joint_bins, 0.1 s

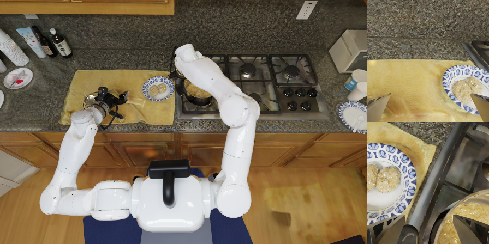R joints 37 -81 -44 -61 153 53 -21, 639 -53 187, 46 10 -88, 35 -93 9, 47. L joints 83 -29 -99 -121 -90 50 23, 559 262 185, 87 -27 -41, -23 -96 13, 85. Camera -133 -28 1075, 48 -3 -87, -5 -100 1

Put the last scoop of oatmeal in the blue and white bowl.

131 134 125 124 138 129 123 140 128 128 128 128 128 128 128 255
